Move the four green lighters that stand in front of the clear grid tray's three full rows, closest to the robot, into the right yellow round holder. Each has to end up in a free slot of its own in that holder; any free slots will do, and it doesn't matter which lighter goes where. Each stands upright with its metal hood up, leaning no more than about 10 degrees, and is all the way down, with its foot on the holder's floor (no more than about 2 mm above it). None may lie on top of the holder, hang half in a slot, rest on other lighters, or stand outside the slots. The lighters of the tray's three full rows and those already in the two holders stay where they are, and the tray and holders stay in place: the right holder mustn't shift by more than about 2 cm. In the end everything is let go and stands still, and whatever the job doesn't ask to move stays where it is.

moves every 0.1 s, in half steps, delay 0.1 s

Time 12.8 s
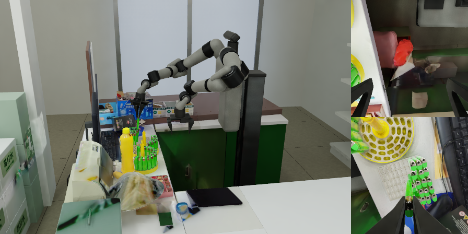C520 R444662697489597480401491513009e508602765 L506669654503600500599497513089e562580606

R484492440494516495500
R483490436496516498500
R469492436496526496500
R476492445496518498500
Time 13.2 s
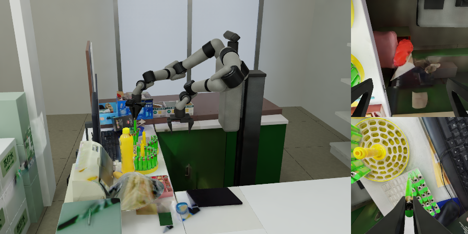C520 R440662687490598480405497530009e505602751 L506669654503600500599497513089e562580606

R494496443496510500500
R493510455496516500500
R503532474498522498500
R521546478496518496500
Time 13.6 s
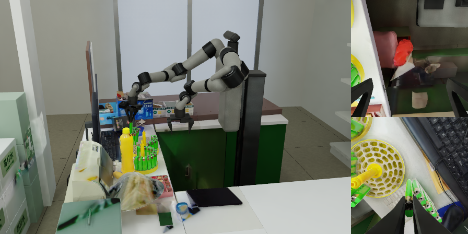C520 R436663680488597481410497543009e505603739 L506669654503600500599497513089e562580606

R524546486496514496500
R513530491496510498500
R507520489
R502510484
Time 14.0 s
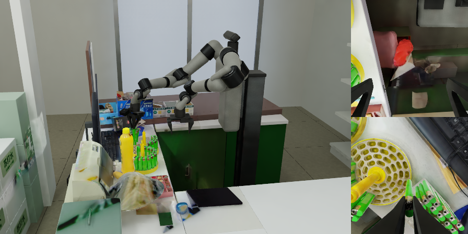C520 R440672680490598482415500552009e507610736 L506669654503600500599497513089e562580606

R500510486e500496496
R497510488e498494496
R499508492
R497504492
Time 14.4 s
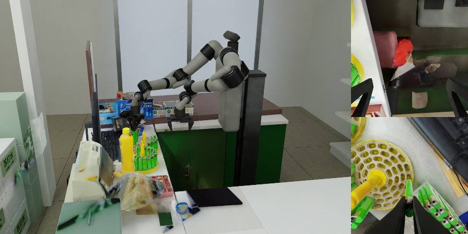C520 R440675679490598481415501553009e507610735 L506669654503600500599497513089e562580606

R497504490
R499508490
R499508490
R499502488
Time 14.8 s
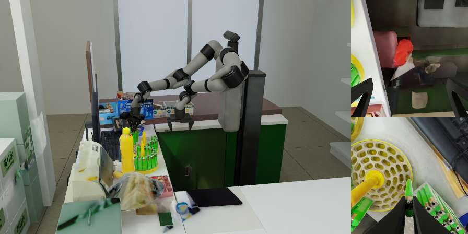C520 R440677679489598482415501552009e507611735 L506669654503600500599497513089e562580606

R499496490
R497494490
R497494490
R499494492
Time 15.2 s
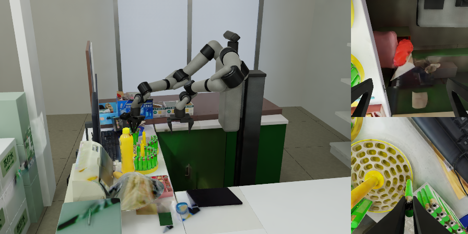C520 R440678679489598482415500552009e507611735 L506669654503600500599497513089e562580606

R501494494
R498498498
hold
hold
